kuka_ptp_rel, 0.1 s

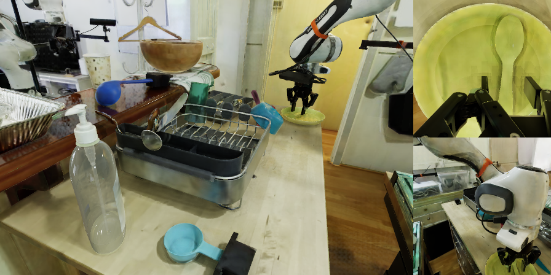R joints -36 31 -13 -106 9 135 64, 424 -480 31, -1 1 -100, 88 -47 -2, 44. Camera 392 585 378, 37 -81 -45, -91 -42 2

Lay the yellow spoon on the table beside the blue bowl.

PTP_REL {A1 0.04, A2 0.28, A3 -0.02, A4 -0.09, A5 0.11, A6 0.45, A7 0.10}
GRIP(44.1)
